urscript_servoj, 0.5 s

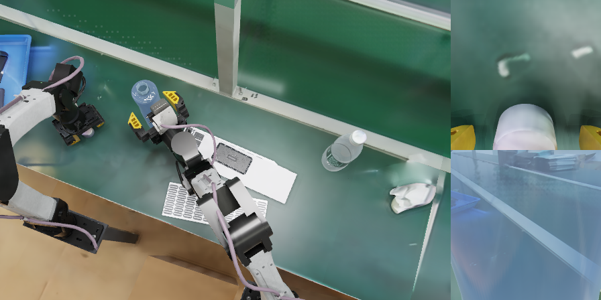R joints 52 134 70 63 -5 0, 356 189 114, 53 85 -2, 85 -53 0, 91. L joints 13 96 51 -46 1 -45, 255 361 17, 0 -1 -100, 85 -53 0, 59. Camera 74 -122 1031, 25 9 -96, 35 -94 0
servoj([0.9157, 2.3431, 1.2271, 1.0913, -0.0919, -0.0074]) # right
rq_move(7) # right
servoj([0.2269, 1.6739, 0.8958, -0.8031, 0.0111, -0.7780]) # left
rq_move(94) # left

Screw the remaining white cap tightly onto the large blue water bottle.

servoj([0.9157, 2.3483, 1.2271, 1.0913, -0.0868, -0.0064]) # right
rq_move(64) # right
servoj([0.2269, 1.6739, 0.8935, -0.7995, 0.0111, -0.7720]) # left
rq_move(151) # left
